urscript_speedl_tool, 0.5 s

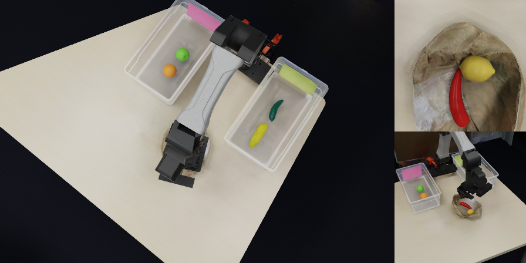R -23 990 147, -2 100 -3, -97 -1 25, 57. Camera 1092, 0 99 17, 100 0 0

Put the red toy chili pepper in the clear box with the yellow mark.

speedl(in_tool([-0.002, -0.003, 0.000, 0.01, -0.01, -0.01]), a=5)
rq_move(57)
